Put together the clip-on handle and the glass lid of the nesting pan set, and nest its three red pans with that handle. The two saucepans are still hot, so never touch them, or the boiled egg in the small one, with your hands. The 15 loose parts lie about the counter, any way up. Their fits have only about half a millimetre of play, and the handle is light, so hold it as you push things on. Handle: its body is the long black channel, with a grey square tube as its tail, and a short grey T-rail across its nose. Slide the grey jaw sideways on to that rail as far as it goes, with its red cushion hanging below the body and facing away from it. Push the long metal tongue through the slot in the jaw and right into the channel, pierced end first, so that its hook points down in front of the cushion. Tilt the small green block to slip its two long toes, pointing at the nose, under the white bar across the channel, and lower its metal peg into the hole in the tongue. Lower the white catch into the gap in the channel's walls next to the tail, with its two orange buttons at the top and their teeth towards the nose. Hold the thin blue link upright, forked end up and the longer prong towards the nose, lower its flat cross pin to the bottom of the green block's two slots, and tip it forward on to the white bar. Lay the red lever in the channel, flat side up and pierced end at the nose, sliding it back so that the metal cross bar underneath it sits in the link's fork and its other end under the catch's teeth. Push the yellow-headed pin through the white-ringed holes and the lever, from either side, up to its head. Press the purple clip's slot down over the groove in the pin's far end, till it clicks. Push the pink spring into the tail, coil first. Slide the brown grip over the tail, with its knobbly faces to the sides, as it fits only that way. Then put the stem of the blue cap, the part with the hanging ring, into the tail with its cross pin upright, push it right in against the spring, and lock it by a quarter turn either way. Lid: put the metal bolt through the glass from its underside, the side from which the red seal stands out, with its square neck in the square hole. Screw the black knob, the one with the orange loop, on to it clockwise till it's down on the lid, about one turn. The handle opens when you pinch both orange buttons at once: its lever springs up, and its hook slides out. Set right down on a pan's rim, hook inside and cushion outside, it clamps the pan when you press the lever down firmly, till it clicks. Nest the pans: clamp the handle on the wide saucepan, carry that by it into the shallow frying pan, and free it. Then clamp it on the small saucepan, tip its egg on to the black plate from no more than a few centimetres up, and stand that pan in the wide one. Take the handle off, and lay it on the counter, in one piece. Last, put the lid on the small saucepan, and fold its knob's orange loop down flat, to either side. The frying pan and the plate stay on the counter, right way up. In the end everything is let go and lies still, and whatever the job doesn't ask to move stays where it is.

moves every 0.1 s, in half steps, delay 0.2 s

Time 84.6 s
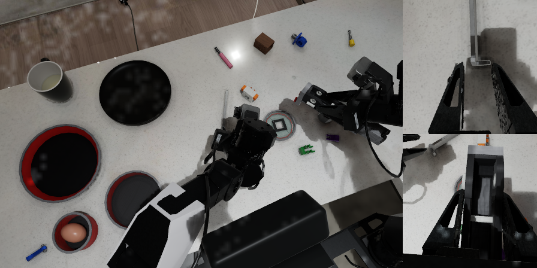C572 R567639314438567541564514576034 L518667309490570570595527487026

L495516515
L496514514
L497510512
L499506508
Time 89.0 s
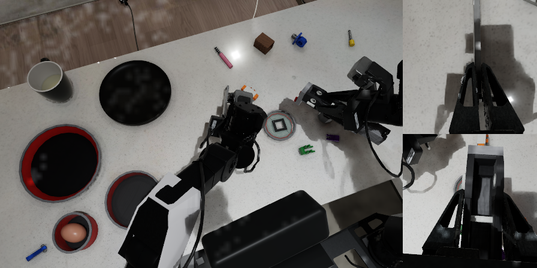C572 R567639314438567541564514576034 L516670318491571570596525488006

hold
hold
L482480510495512496495
L463462519489526491495
L445460526489532486495
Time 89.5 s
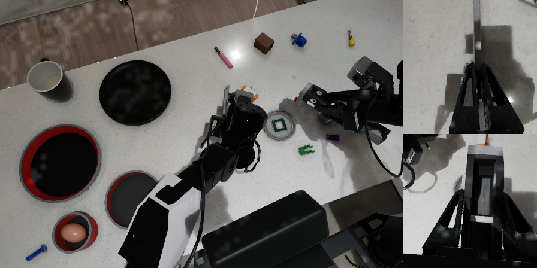C572 R567639314438567541564514576034 L517669318494572569596523484006

L435468532493528486495
L440492526493530486495
L446508522494532484495
L444526521497528483495
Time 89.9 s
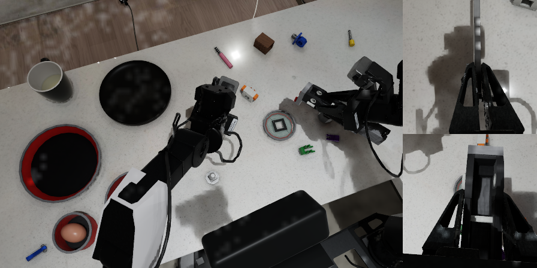C572 R567639314438567541564514576034 L509663322519576563591511459006

L448534523500524485495
L460532517500516489495
L475538506498508495495
L487538501499506497495
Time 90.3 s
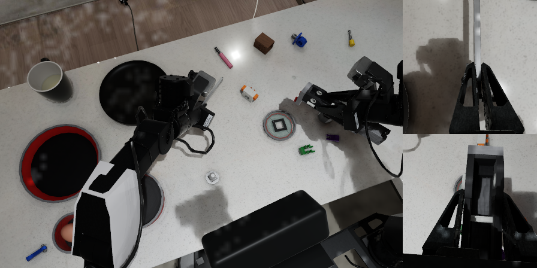C572 R567639314438567541564514576034 L501667326537573557583502444006

L496530500499506497495
L494528499
L493524501
L494520499
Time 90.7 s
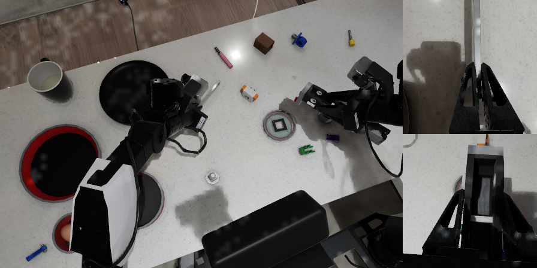C572 R567639314438567541564514576034 L500672326540573556581500441006

L498518499
L496518498
L496518498
L496520498
